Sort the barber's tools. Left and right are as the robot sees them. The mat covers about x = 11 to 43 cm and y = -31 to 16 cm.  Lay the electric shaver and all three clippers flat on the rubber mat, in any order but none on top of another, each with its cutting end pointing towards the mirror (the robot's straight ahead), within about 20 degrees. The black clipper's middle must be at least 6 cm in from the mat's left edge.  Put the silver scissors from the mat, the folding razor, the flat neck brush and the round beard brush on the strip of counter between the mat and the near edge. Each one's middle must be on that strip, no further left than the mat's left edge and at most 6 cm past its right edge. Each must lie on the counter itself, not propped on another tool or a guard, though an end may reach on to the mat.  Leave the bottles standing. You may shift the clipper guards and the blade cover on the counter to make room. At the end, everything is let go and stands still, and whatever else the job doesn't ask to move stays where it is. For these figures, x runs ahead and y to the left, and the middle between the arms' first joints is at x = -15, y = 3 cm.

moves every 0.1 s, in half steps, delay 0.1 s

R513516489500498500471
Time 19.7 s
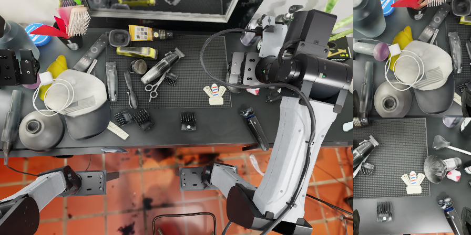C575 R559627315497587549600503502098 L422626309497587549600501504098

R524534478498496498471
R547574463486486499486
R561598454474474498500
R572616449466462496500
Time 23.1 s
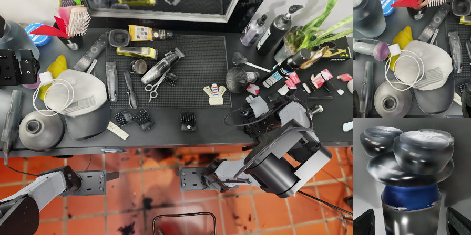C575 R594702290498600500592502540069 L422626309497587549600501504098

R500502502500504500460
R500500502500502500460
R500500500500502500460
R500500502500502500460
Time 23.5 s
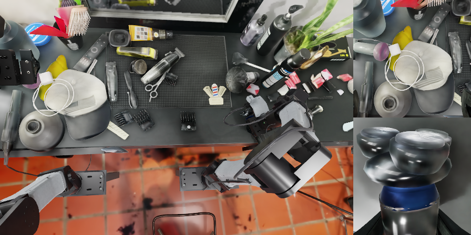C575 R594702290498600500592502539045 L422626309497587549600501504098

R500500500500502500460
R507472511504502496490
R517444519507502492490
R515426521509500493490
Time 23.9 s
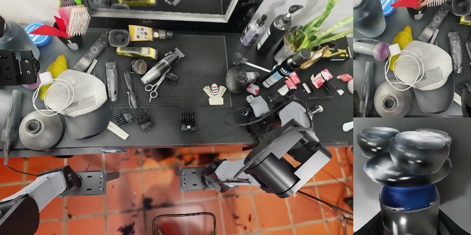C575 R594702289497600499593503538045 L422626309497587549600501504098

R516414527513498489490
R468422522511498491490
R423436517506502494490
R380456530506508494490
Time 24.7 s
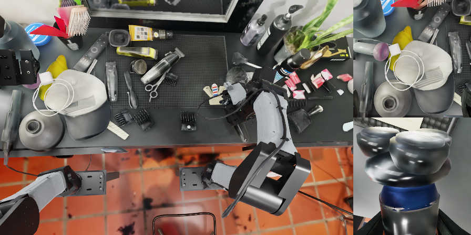C575 R568691298500600499593500536045 L422626309497587549600501504098

R400478640510546501490
R428480654508544503490
R447480663508540503490
R473484669508534503490
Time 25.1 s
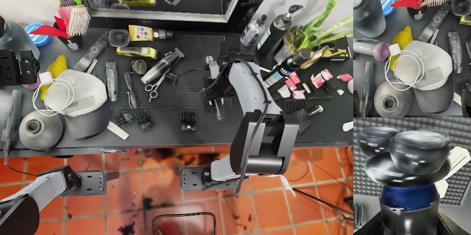C575 R553690319501600499598500519045 L422626309497587549600501504098

R487488667508526503490
R494516626506516502490
R496542584506508502490
R496546536502502502490
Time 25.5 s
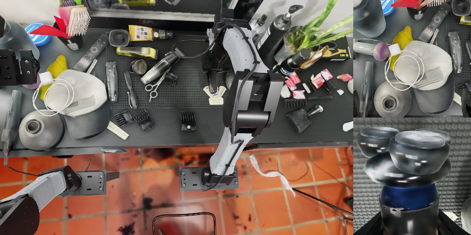C575 R552694342501600499600499505045 L422626309497587549600501504098

R495538518502500502490
R493512512
R492500505
R492500499
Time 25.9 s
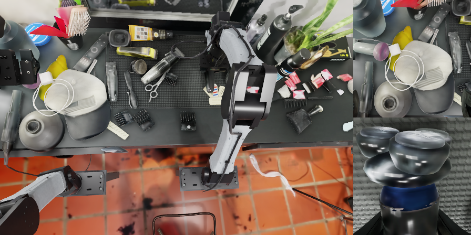C575 R552701345501600499600499503045 L422626309497587549600501504098

R492498499
R492498499
R492498499
R494498500
R494498500
R496498500
R496498500
R496498500
R496498500
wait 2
R498498500500498500514
R498498500500498500513
R498496500500498500511
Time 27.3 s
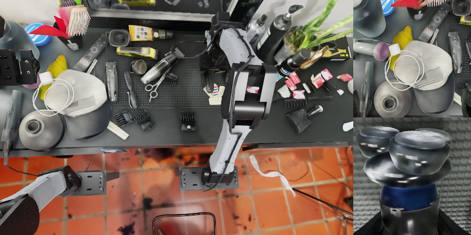C575 R551701345500600499600500503051 L422626309497587549600501504098

R500494500
R501462510504500498500
R501430522510500499500
R490388527516506499500
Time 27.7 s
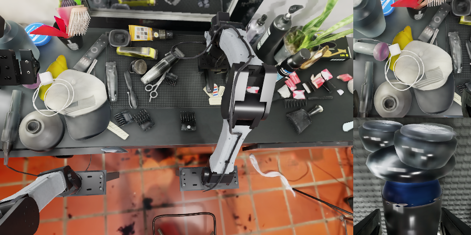C575 R551700344499600497600501504057 L422626309497587549600501504098

R480354533520512499500
R434374522522542497500
R395410515526572496500
R363448511524596496500
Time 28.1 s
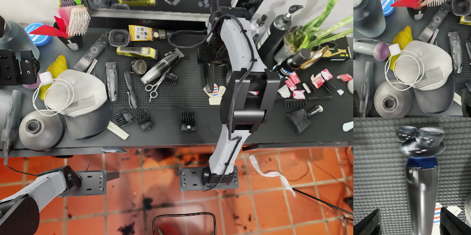C575 R545685345499600501600501497057 L422626309497587549600501504098

R357468513524612496500
R369480513523620491506
R379484514523624485506
R407496514517598485500
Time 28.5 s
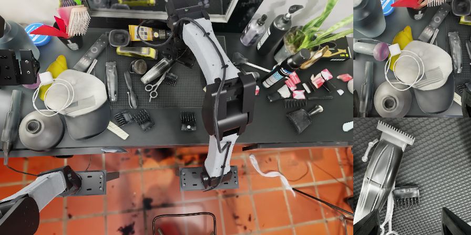C575 R517681344502600509590502456061 L422626309497587549600501504098

R433514510509574485500
R475510514509548489500
R499500522511532491500
R513494523511520491500
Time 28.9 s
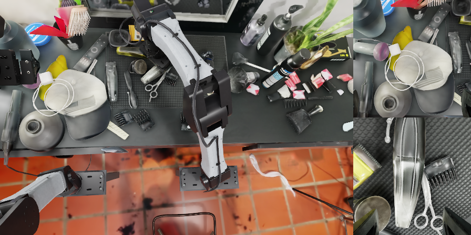C575 R504682342509599508572499431062 L422626309497587549600501504098

R515494523511514491500
R515496521509510491500
R515496519507508492500
R511498517505506492500
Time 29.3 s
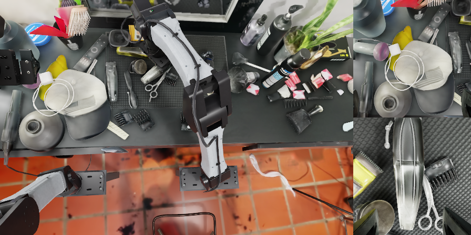C575 R504682344510599510569500427062 L422626309497587549600501504098

R507500509502504494500
R506502506
hold
hold
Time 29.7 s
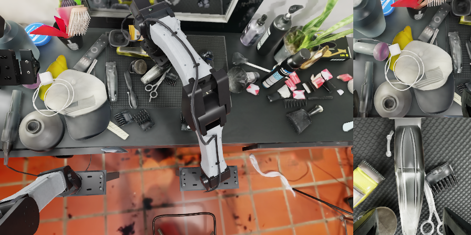C575 R505682345514598511567499426062 L422626309497587549600501504098

hold
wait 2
R498524498
R496548498
R499580492
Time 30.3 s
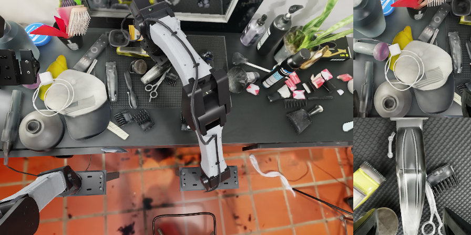C575 R505682346513598513567501426062 L422626309497587549600501504098

R503600484494498498500
R505590480492500497500
R507570478490500497500
R503540482494498498500
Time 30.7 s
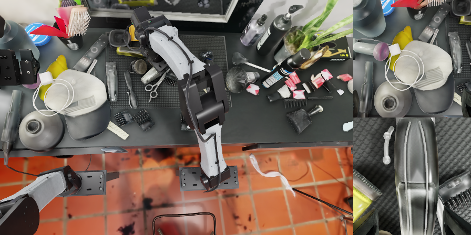C575 R505695347513598513567501426062 L422626309497587549600501504098

R501522486
R503516486
R503514486
R503514486
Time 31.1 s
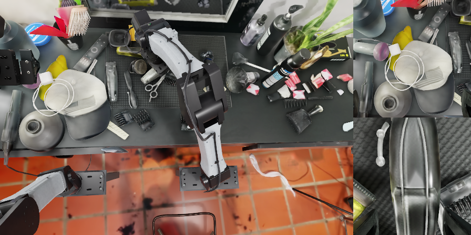C575 R505697346513598512567500426062 L422626309497587549600501504098

R501508490
R498502496
hold
hold
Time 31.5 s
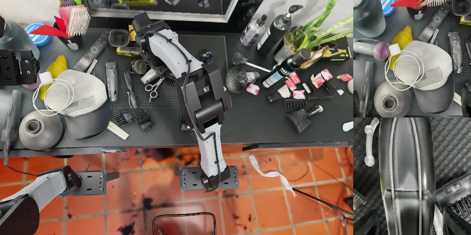C575 R506699345514598511567499426062 L422626309497587549600501504098

R500500498500500502460
R500500500500500502460
R498498500500500502460
R498498498500500500462
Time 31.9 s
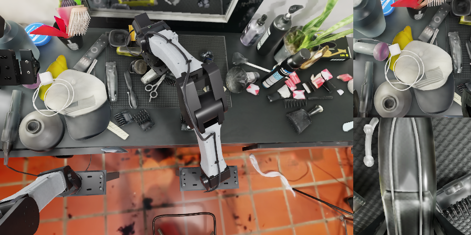C575 R506699345514598511567499426038 L422626309497587549600501504098

R498498498500500500462
R500498500500500500462
R495466508504500502490
R491436515508500507490
R495418522510500507490
R496404530515498509490
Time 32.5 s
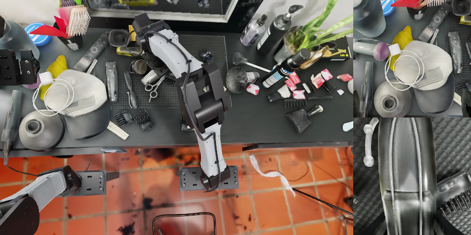C575 R506698343515599508567496426038 L422626309497587549600501504098

R522416530514474507490
R553428522510450505490
R582436526510422503490
R598446529510402503490
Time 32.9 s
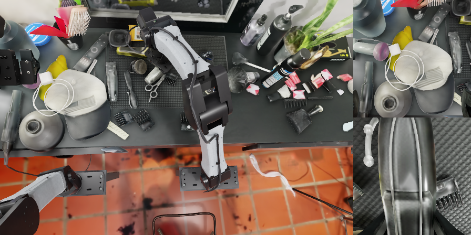C575 R510693344512599509576496436038 L422626309497587549600501504098

R598458529510388503490
R592464526508380501490
R565496518506400500490
R539522517506424502490
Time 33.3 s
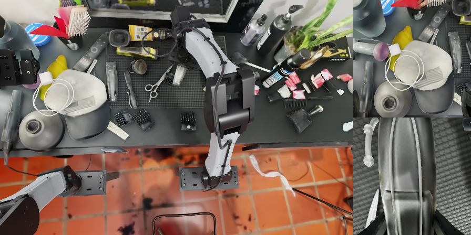C575 R528693347505599513597498477038 L422626309497587549600501504098

R513524511506452504490
R499518508504470504490
R495504510506484504490
R497498510504492504490
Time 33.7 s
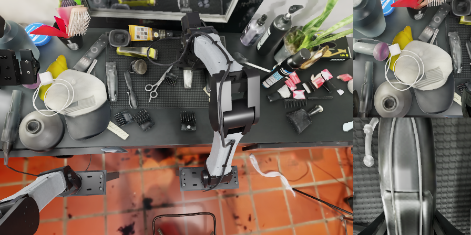C575 R532699348502599515600498502038 L422626309497587549600501504098

R498496506502496504490
R500496504
R498496504
R498496504
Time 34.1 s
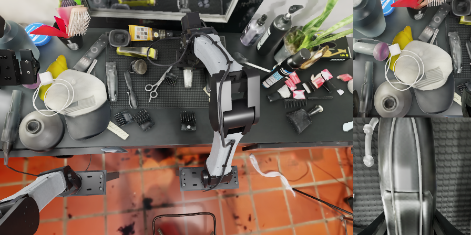C575 R532699348502599516600498504038 L422626309497587549600501504098

R498496504
R498496504
R498496504
R498496504
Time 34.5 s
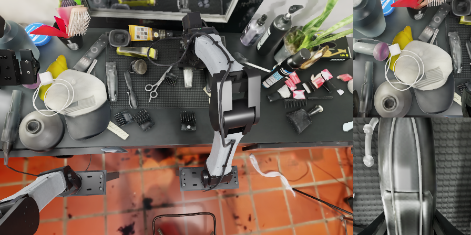C575 R532699348500599515600499505038 L422626309497587549600501504098

R498496504
R498496504
R498496504
R498496504
R500496504502500500515
R500494504502500500515
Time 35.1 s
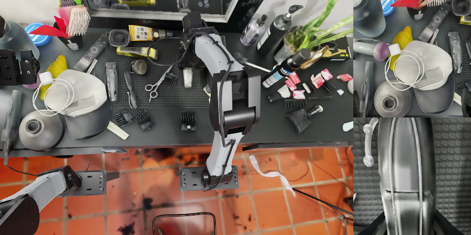C575 R531699348500599515600500505039 L422626309497587549600501504098

R500494504502500500514
R502492504
R501458514506502500500
R498426524512502501500
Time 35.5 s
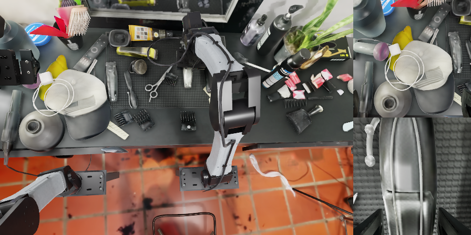C575 R531699348499599515600500505053 L422626309497587549600501504098

R483392513512510501500
R468372492510518501500
R437404458504548500500
R402450431500576500500
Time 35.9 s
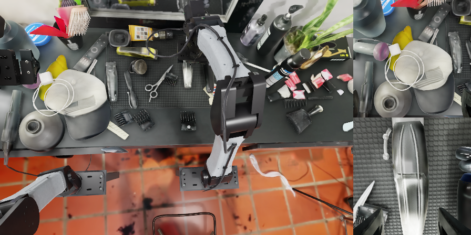C575 R529685348499599516600501500053 L422626309497587549600501504098

R387488420496596500500
R391502423496610500500
R424516439498594496482
R451528453498574494482
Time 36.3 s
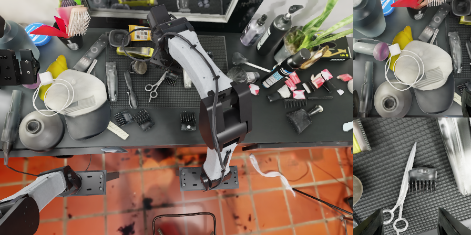C575 R509681336502599512593503464048 L422626309497587549600501504098

R484526473501548492491
R503526482497530490500
R513526487497516488500
R513524489497508488500
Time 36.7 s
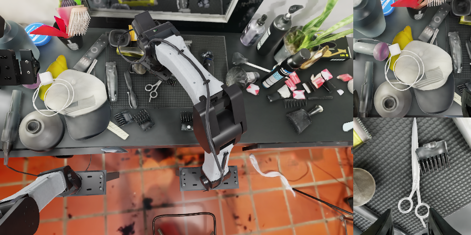C575 R503681333503599512582505443035 L422626309497587549600501504098

R513524487497506486500
R513524487495504486500
R511522491497502488500
R506516494497500492500
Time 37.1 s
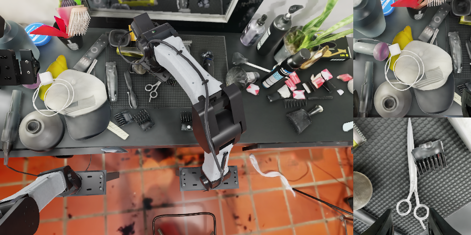C575 R504683332506599512581502441035 L422626309497587549600501504098

R504510494
R502504498
hold
hold
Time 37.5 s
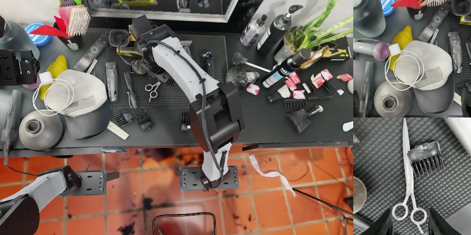C575 R505684332509599512581500441035 L422626309497587549600501504098

hold
R496526498
R492550495
R492578495
R494590496
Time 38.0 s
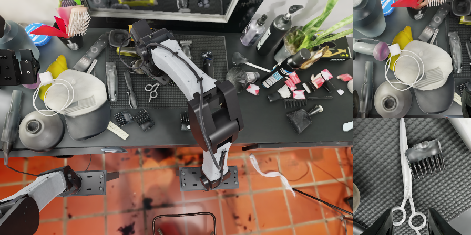C575 R504690331509599511581499441035 L422626309497587549600501504098

R498574498
R500552498
R498522502
R496506506
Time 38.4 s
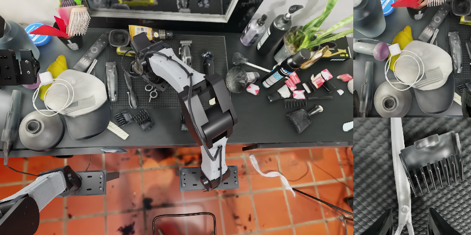C575 R505702330510599509581497441035 L422626309497587549600501504098

R496500506
R496498506
R496498506
R496498506
R496498504
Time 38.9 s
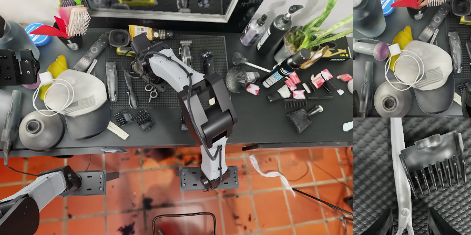C575 R504702330510599509581497441035 L422626309497587549600501504098

R498498504
hold
hold
R498500502502500502465
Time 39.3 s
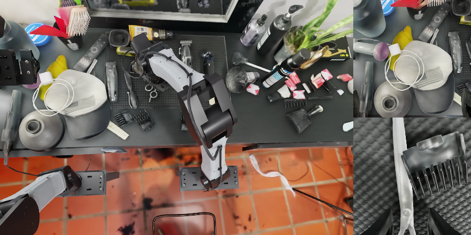C575 R504702330510599510581498441035 L422626309497587549600501504098

R498500502500500502465
R500500498500500500489
R500500498500500500489
R500500498498500500489
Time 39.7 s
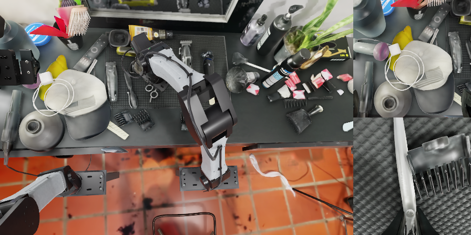C575 R504702331509599511581499441012 L422626309497587549600501504098

hold
R493468508504500504490
R487436519510500507490
R487416519510500507490
R484398525513500509490
R520398495511506509490
R557404464510510507490
